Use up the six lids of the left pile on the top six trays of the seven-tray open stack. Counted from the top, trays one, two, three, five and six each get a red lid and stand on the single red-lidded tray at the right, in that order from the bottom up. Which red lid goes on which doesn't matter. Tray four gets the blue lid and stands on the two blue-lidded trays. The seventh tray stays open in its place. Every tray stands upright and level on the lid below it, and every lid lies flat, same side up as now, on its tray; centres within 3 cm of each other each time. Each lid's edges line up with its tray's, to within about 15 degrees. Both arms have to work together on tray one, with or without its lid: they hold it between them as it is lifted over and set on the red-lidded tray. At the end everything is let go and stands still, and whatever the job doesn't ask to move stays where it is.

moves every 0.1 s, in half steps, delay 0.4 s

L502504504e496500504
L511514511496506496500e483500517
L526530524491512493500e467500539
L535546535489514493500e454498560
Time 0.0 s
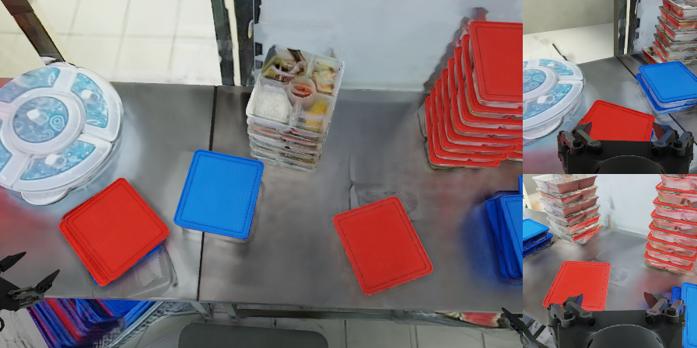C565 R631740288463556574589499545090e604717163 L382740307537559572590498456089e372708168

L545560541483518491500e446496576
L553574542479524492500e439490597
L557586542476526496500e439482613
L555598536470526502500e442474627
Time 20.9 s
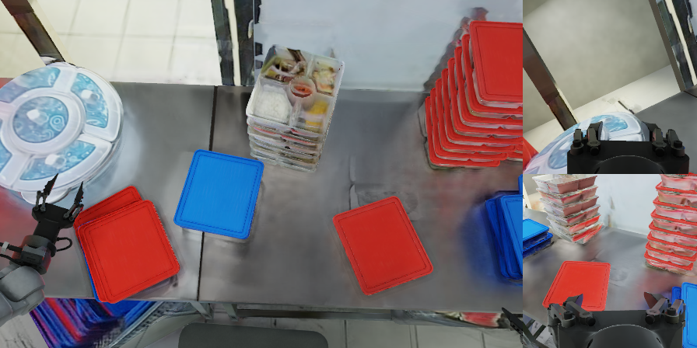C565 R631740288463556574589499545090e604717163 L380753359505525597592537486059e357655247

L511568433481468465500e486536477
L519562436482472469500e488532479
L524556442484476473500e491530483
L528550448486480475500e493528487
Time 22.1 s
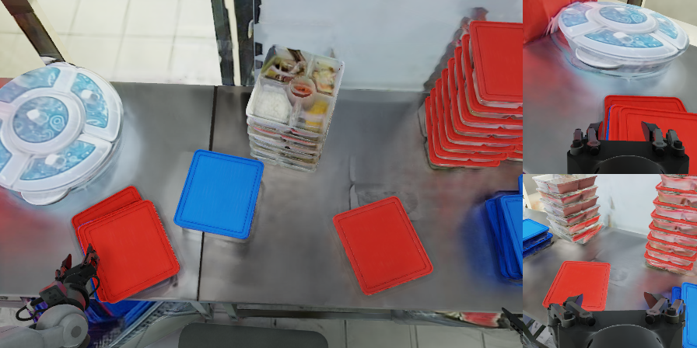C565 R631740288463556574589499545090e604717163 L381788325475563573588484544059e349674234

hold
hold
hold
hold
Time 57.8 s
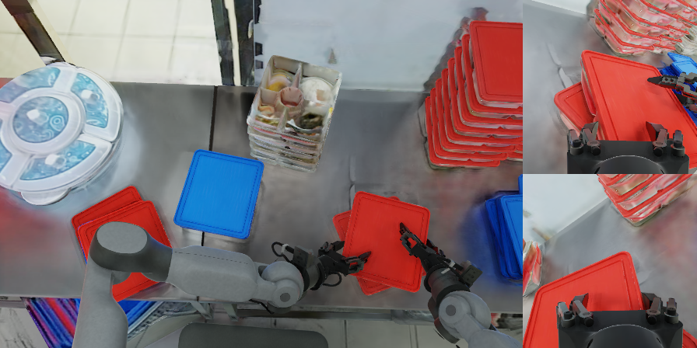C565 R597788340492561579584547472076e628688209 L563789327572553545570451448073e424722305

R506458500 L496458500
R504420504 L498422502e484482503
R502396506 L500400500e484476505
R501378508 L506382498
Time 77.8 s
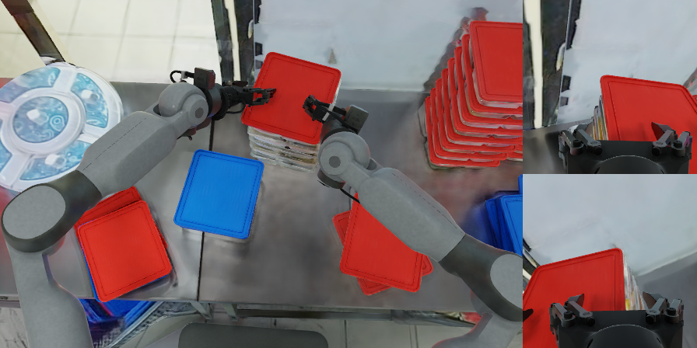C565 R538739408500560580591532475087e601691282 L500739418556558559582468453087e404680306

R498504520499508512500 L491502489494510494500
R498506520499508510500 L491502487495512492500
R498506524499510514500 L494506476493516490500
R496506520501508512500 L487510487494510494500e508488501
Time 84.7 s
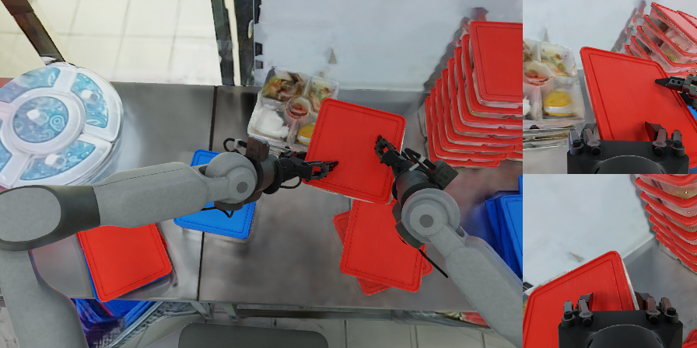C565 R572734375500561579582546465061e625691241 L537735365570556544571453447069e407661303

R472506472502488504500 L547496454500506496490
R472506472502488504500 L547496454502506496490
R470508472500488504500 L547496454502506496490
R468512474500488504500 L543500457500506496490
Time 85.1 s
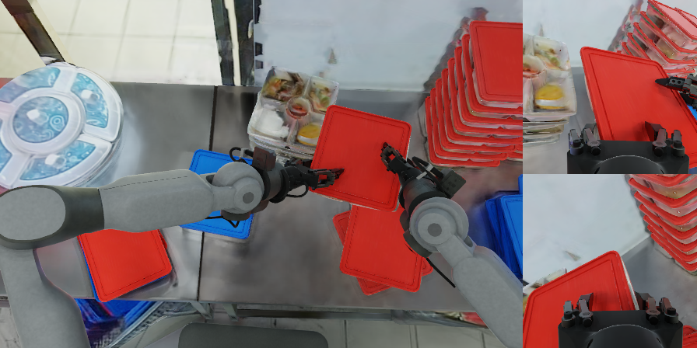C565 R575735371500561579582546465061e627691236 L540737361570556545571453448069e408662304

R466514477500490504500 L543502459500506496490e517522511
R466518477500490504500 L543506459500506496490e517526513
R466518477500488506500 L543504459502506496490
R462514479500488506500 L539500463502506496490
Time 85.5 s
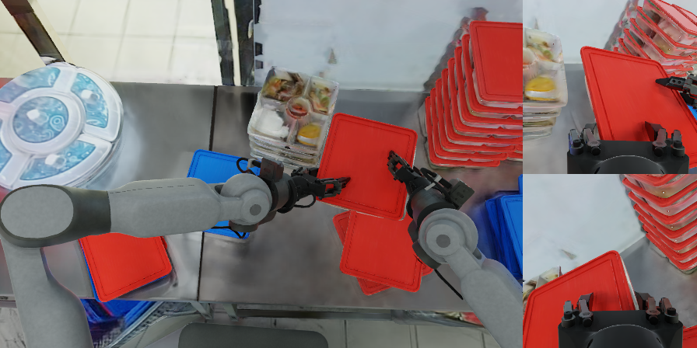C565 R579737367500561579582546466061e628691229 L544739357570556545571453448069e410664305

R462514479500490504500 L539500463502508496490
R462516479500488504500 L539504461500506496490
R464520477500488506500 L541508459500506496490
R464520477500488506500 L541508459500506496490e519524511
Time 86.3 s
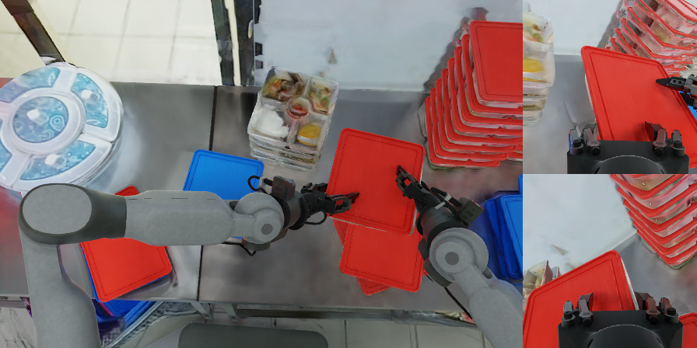C565 R585744360499561580582546466061e629691220 L549746350569556546572453449069e415670308

R462520477500488504500 L539506459500508496490
R460518479500490504500 L537504461500508496490e517526507
R460518479498490506500 L537502461502506498490e517530507
R462518479500488506500 L539502461502506496490
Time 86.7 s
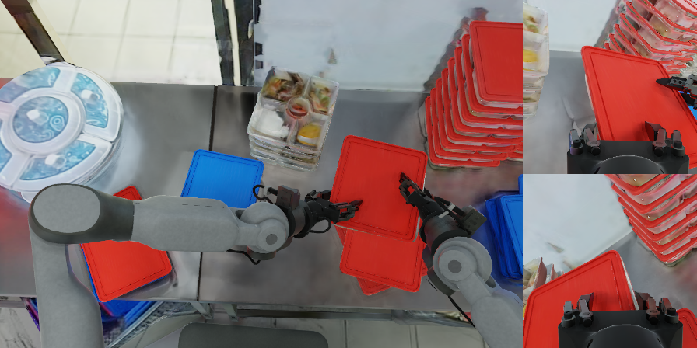C565 R587747357499560580582546467061e629690216 L552749347569556546572453449069e417674309

R464516479500488506500 L541504461502506496490
R464520477498490506500 L541506459500506496490
R460516481500490504500 L537502463500506496490
R458516481500488504500 L537502463502506496490e516530505
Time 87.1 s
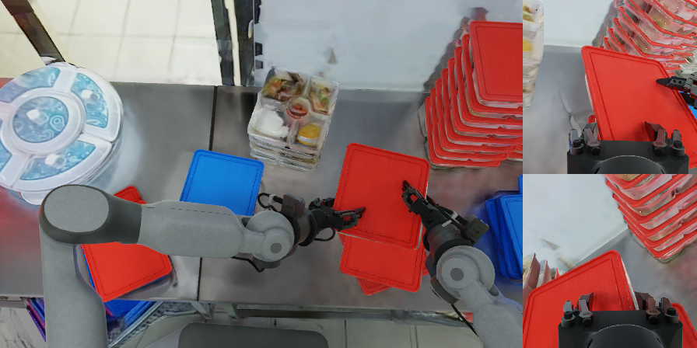C565 R589751354499561580583546467061e628690212 L554753344569556546572453449068e419678310

R460516479500488506500 L537504463502506496490e518536505
R462520477500488506500 L539506459500506496490
R462518479500488506500 L539504461502506496490
R461514483500490506500 L537500465502506496490
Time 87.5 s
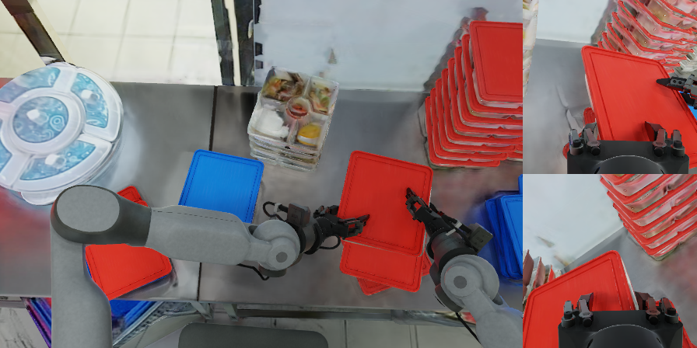C565 R592755351499561580583545467061e628689208 L557757341568556547573453450068e422681311

R459514483500490506500 L537502465502506496490e518532503
R460516481500490506500 L539502465502506496490e518540501
R462518479498490506500 L539506461500506494490
R460518481500488506500 L539504463500506494490
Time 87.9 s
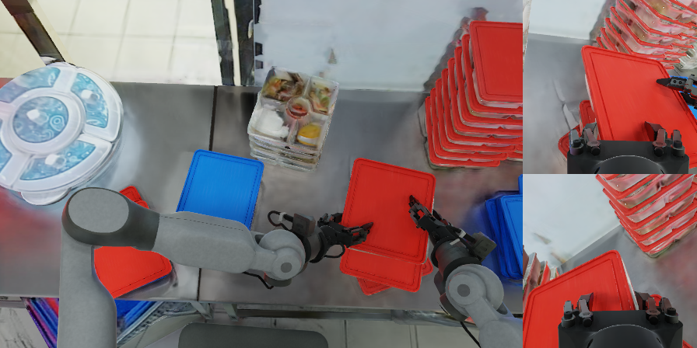C565 R595759347498561580583545468061e628688204 L559761337568556547573453450068e425686312

R459514485501488508500 L538500467502506496490
R459518485501490508500 L536502467502506496490
R457520485500490506500 L536506467502506496490e516540497
R457524485500490506500 L536510467502506496490e514548497
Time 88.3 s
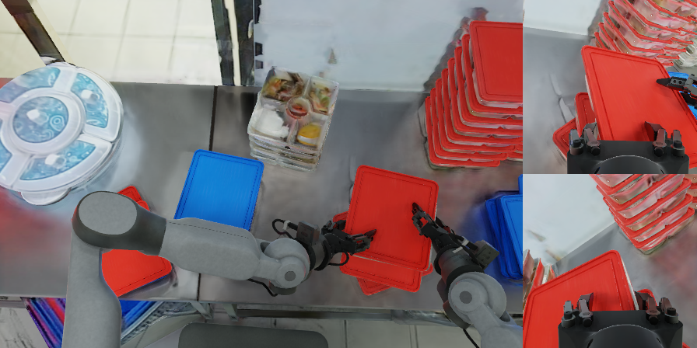C565 R597762344498561579584545468061e627687202 L562764334568556547573453450068e427692312

R457524485501490508500 L536508467500506494490
R455518489501488508500 L534504469500506494490
R451514494500490506500 L530500474502506494490
R450512498500490506500 L528496478502506496490e508530495
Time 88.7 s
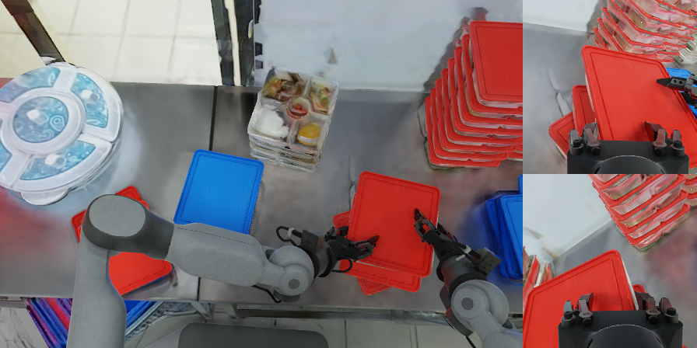C565 R599767342498561579584545468061e627686200 L564769331568556547573454450068e429697312

R448514500500490506500 L527498480502506496490e504536494
R446514502501488508500 L525500482500506494490
R446514502501488508500 L521498482500506494490
R448512502500490506500 L519498481500506496490
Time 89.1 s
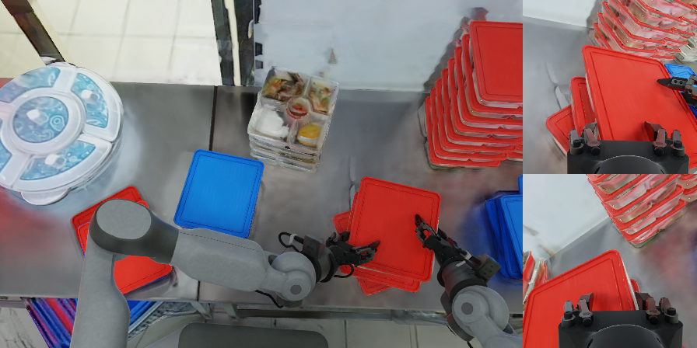C565 R601771340498561579584545468060e627686200 L565773329568556547573454450068e430702311

R458506503500490506518 L506498477500506496514e489524493
R468502504501490508518 L494496476500506496511e475526492
R482502503500492506512 L488496479498504496507
R512502497500498502512 L481494491500502498510
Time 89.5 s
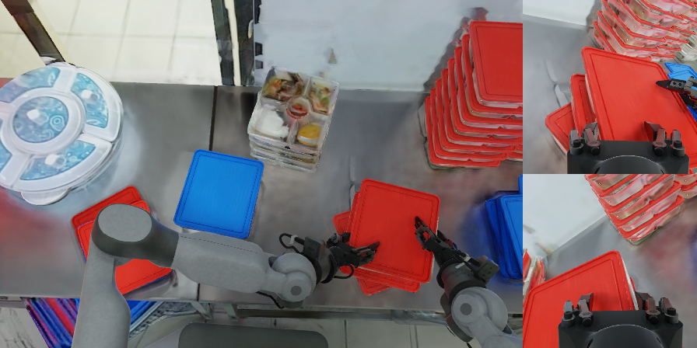C565 R601774340497561579584545468060e627686201 L566775330568556547573453450067e429707310

R526498494500500500510 L474496500500500500509
R522498494500500500508 L484498501500500500507
R514478499 L492480501e486504497
R508460499 L494462498e486498499
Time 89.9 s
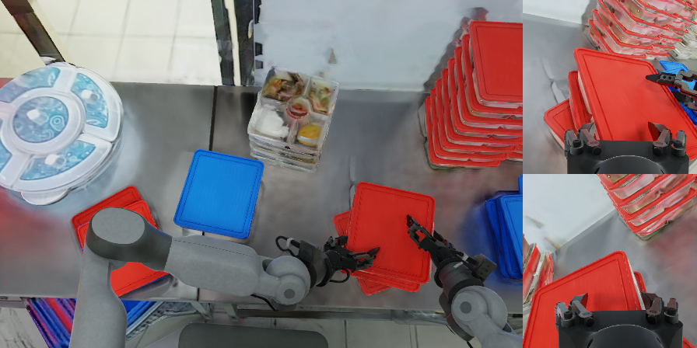C565 R598774340491560579584548473078e627686201 L564774327571554545571452448079e426710309

R506422502 L496426502
R504396500 L500402500
R502422504 L502428502
R504468506 L502476498
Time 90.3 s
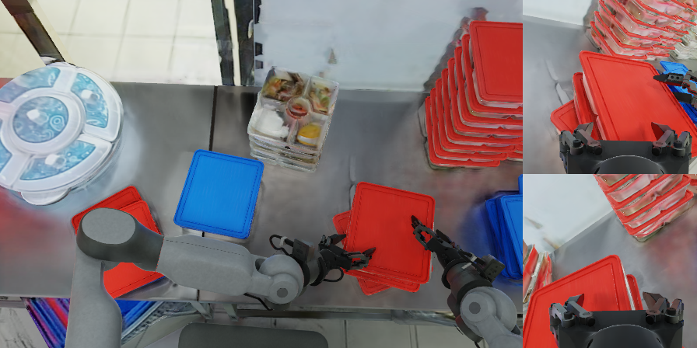C565 R601772340491561579584547473087e627686199 L561771327571555545571452448086e422709309

L498506498
L498504498
L498504498
L498504498
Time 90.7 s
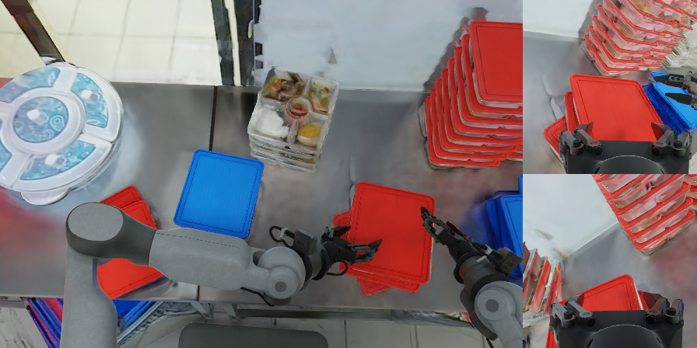C565 R601758340491560579584548473087e625685193 L561757327571554545570452447086e420704310

L498504500
L498504500
L498504500
L498504500
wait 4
L494502506e496498500
L475506520502496502500e484498497
L449510540504492504500e463494493
L424514556504488506500e445492488
L399518570507484508500e428488481
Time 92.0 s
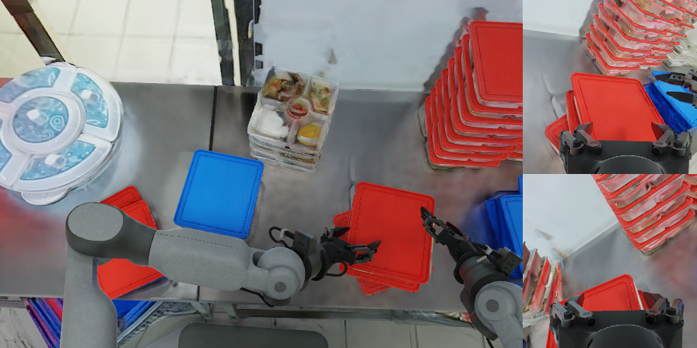C565 R601758340491560579584548473087e625685193 L561758327571554545570452448086e419703310

L374520578507482510500e414486473
L350522582507480511500e401484462
L330520579507476511500e392482450
L315518571507474511500e389480438
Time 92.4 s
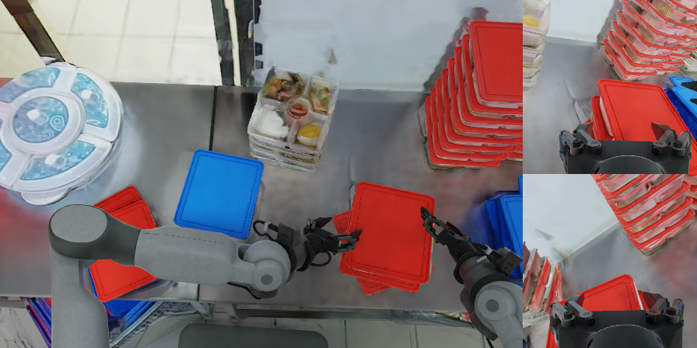C565 R601758340491560579584548473087e625685193 L548761336565556551576455452086e410702307

L300516562507472511500e386478425
L289514548505472512500e387478409
L284512531503470512500e392478396
L280508513503470512500e399478383
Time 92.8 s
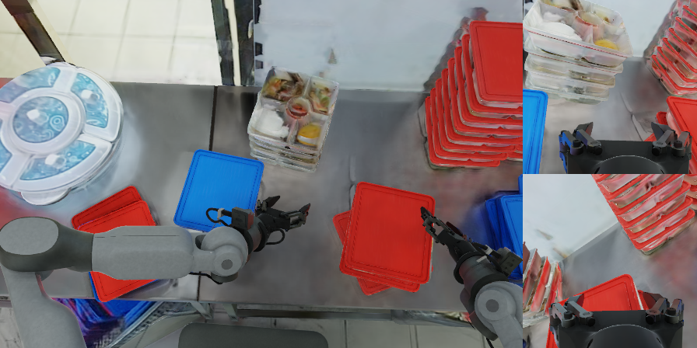C565 R601758340491560579584548473087e625685193 L515766353551558564586464464086e390699298

L283506495503470512500e410480373
L290506478503468510500e421484364
L302504461501468508500e437486358
L317502446500470506500e451488355
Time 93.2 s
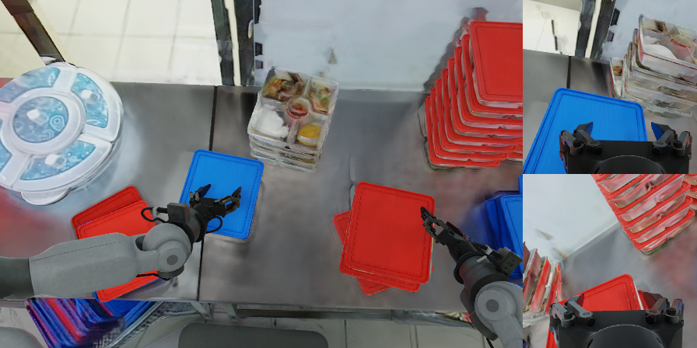C565 R601758340491560579584548473087e625685193 L470769363530559575595473483086e367695279

L333498437500470504500e465490354
L350500427498472502500e479494359
L370500426500474502500e492496368
L388500426500474502500e501498378
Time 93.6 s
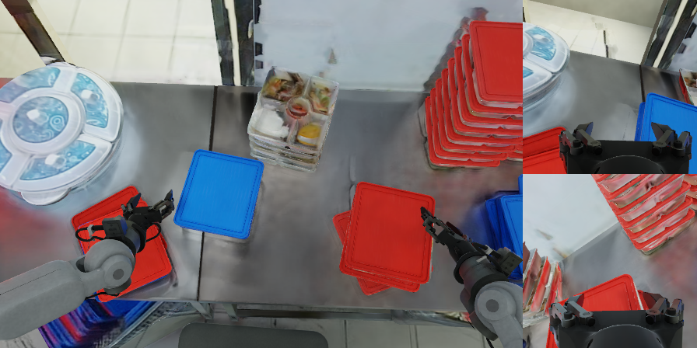C565 R601758340491560579584548473087e625685193 L426770358508560580598480505086e352692251

L410502427500478500500e509504389
L425498434500480500500e514502401
L439498443500484500500e516502419
L458496455502488500500e515502437
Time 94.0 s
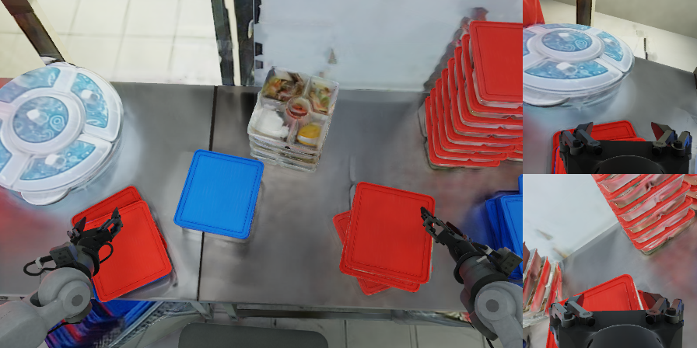C565 R601758340491560579584548473087e625685193 L395771343489560579595483526086e348690222

L471498466502490500500e512504453
L486498481e508504475
L498498494e503502490
hold
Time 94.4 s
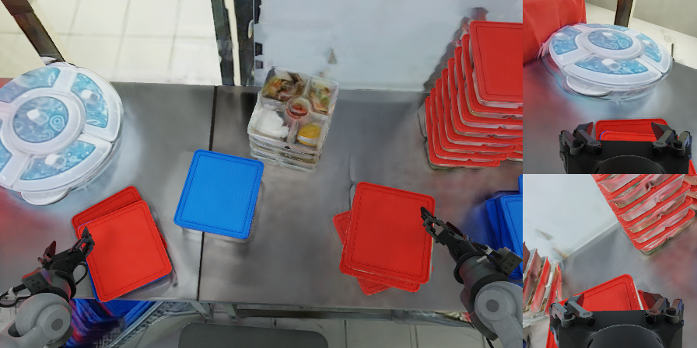C565 R601758340491560579584548473087e625685193 L379771330478560577590483539086e350691204

L504498502
L502496504
L502496504
hold
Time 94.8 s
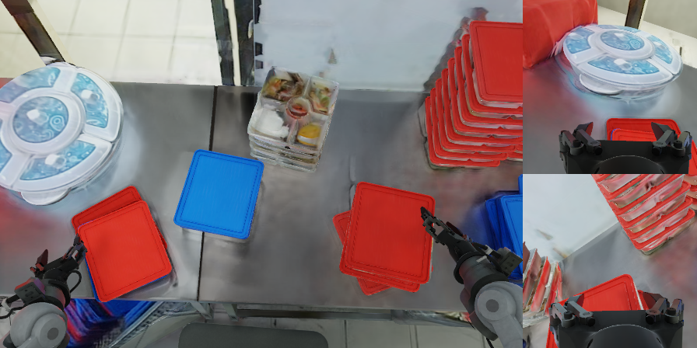C565 R601758340491560579584548473087e625685193 L376771326475560576589483543086e352691198

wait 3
R468500498500496498500
R438502497502490498500
R422504498504484498500
R425506496504486498500
R423506496504486498500
R423506496502486498500
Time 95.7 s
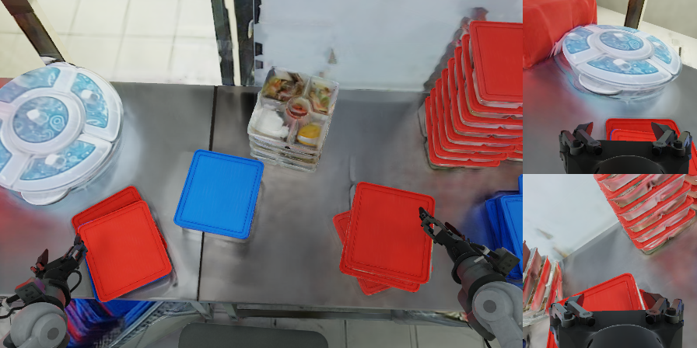C565 R598758340491560580584547474087e625685194 L376771326475560576589483542086e352691198

R423506496502486498488
R422506498504484498488
R423506496502486498491
R423506496502486498488
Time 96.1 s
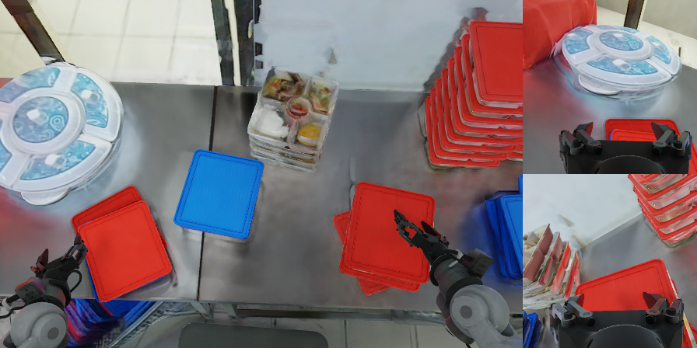C565 R584758339484558580587546484087e626686196 L376771326475560576589483542086e352691198

R419504496504484498490
R425506496504486498493
R423508496502486498489
R419510496502484498491
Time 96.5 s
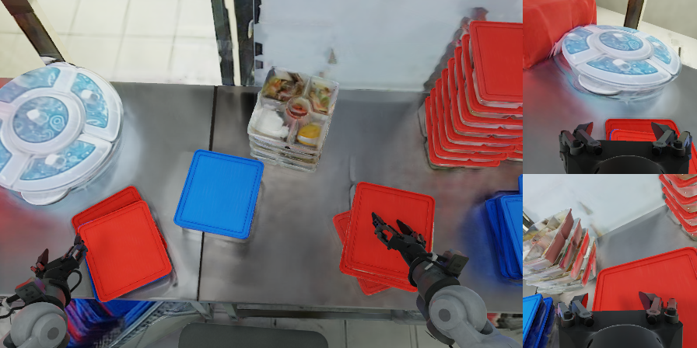C565 R570759339478557579589545493074e627687201 L376771326475560576589483542086e352691198

R423508496504486498494
R425512494504486498489
R419516494502484498490
R423516494502486498493
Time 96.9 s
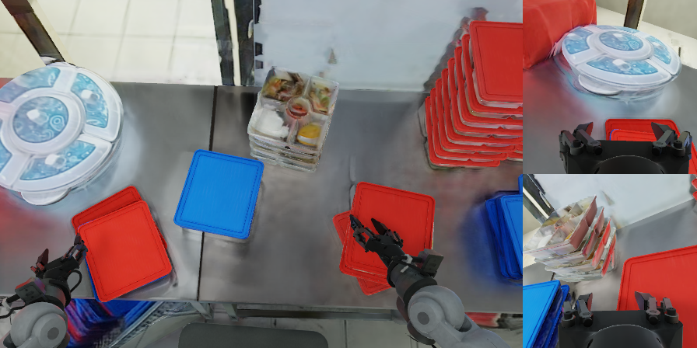C565 R556760338471555578590543503062e628688208 L376771326475560576589483542086e352691198

R421512494504486500489
R419514494502484500491
R423516494502486498494
R425514496504486498489
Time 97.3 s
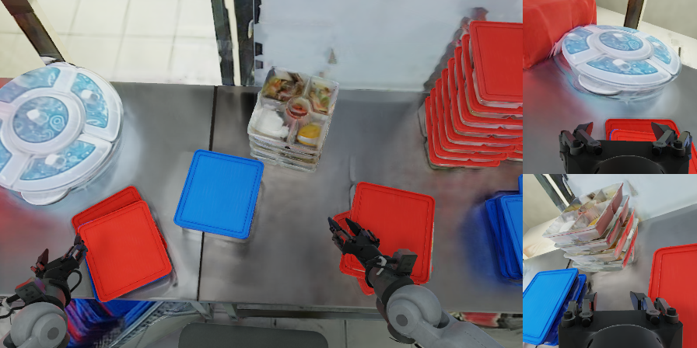C565 R542762338466554577591541512050e629691217 L376771326475560576589483542086e352691198

R419514492502484498490
R425514494502486498493
R423512496504486498500
R421514496504486498500
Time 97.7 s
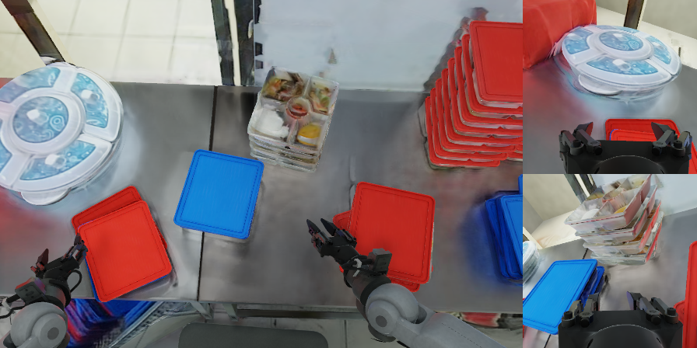C565 R528765337459552575590539521040e628695227 L376771326475560576589483542086e352691198

R423514494504486498500
R425514494502486498500
R423514494502484498500
R425512496504486498500
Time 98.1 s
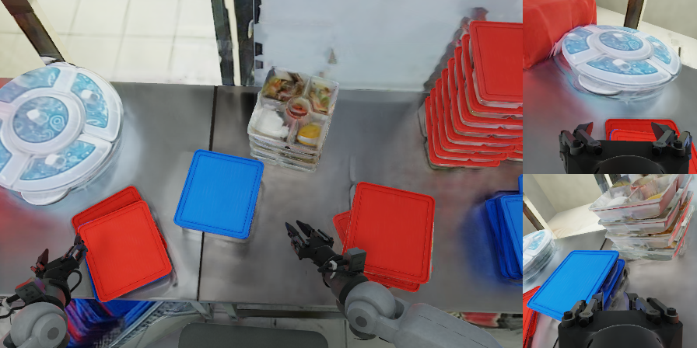C565 R514767337454552572588537530032e625699239 L376771326475560576589483542086e352691198

R425514496504486498500
R419514494504484498500
R425512494502486498500
R425512494502486498500
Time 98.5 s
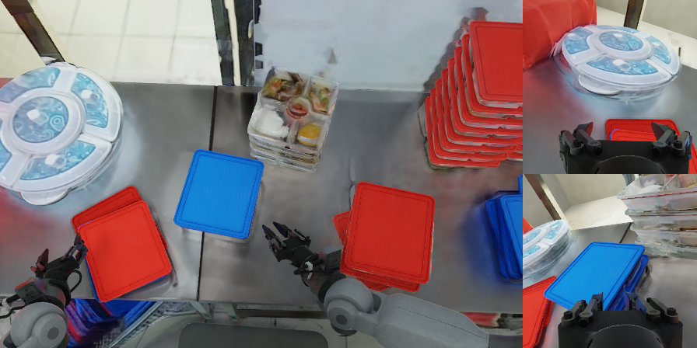C565 R500770336448551569585534539032e621703251 L376771326475560576589483542086e352691198

R423514494504486498500
R425514496504486498500
R425514494504486498500
R423512494504486498500
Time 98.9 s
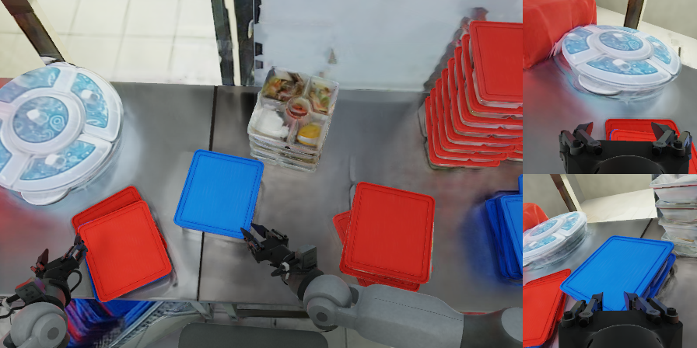C565 R486772335443550565582532548032e614708262 L376771326475560576589483542086e352691198

R425512492502486498500e452508552
R425512494504486498500e450506550
R421510496506486498500
R423508496504486500500
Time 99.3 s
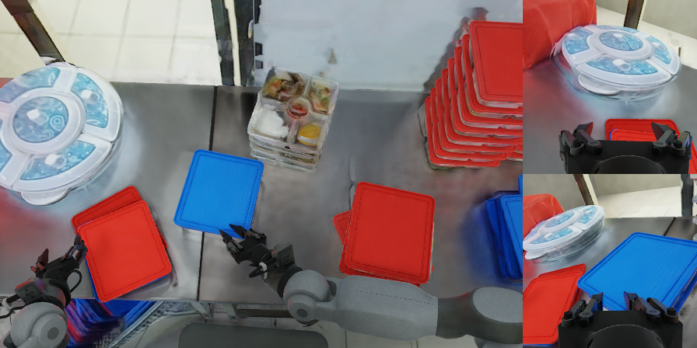C565 R473775335438550561578529556032e606711271 L376771326475560576589483542086e352691198

R425514494504486500500
R427522496504486498500
R427526492502486498500
R433534495504488498500
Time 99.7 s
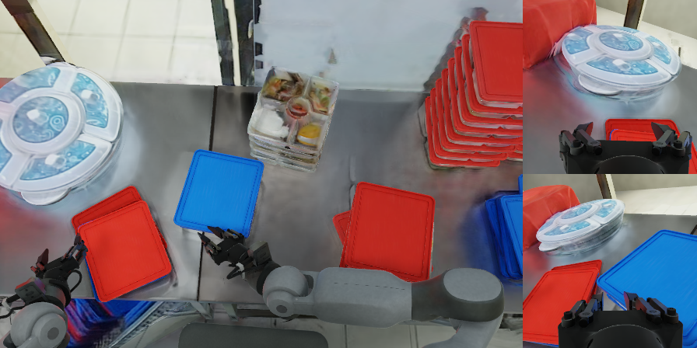C565 R459778334434550556573526563032e596714281 L376771326475560576589483542086e352691198

R439544495504488498500
R447548492502490498500
R463532495500494498500
R469526494500494500500
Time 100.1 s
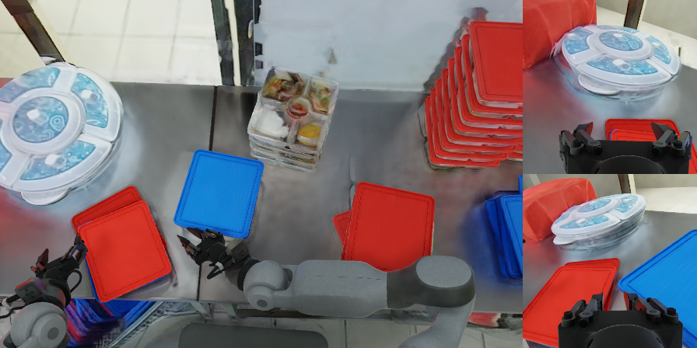C565 R445782334429549551567524570032e586717287 L376771326475560576589483542086e352691198

R470524496
R476524496502496498500
R477518494
R482514497
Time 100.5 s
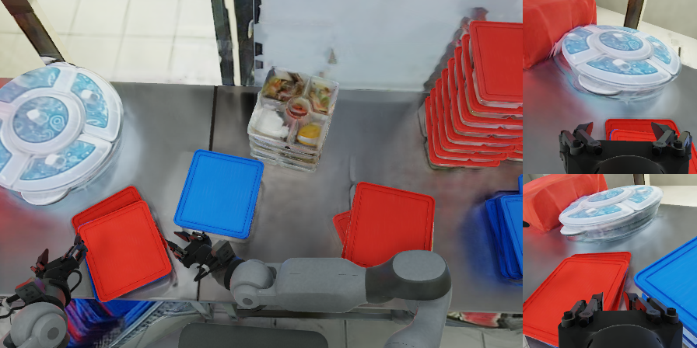C565 R437790333427550547563522574032e578721290 L376771326475560576589483542086e352691198

R484512497500496500500
R486510497
R490508499
R488508497
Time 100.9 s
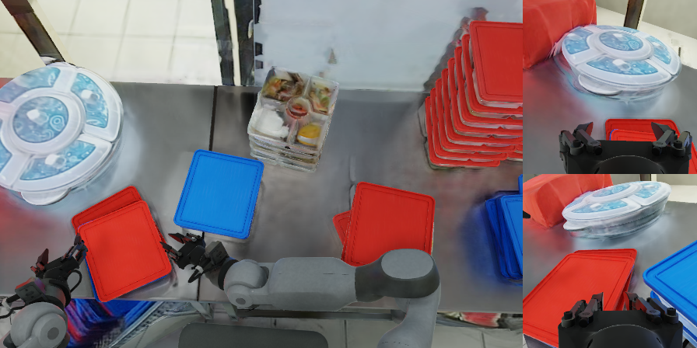C565 R433794333427550546562521576032e574723291 L376771326475560576589483542086e352691198

R488508497502498500500
R490506497
R494504496
R496500498
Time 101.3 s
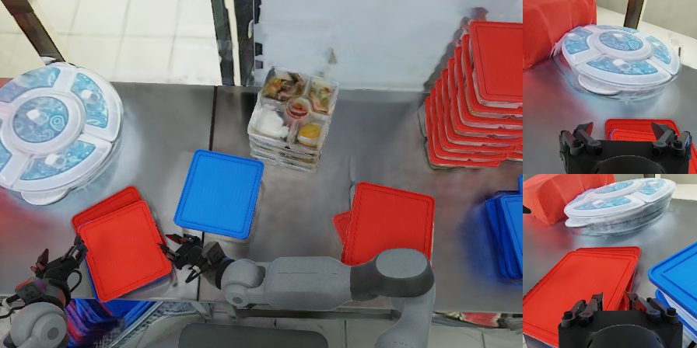C565 R430796333426550545561521577032e572724292 L376771326475560576589483542086e352691198

hold
hold
hold
hold
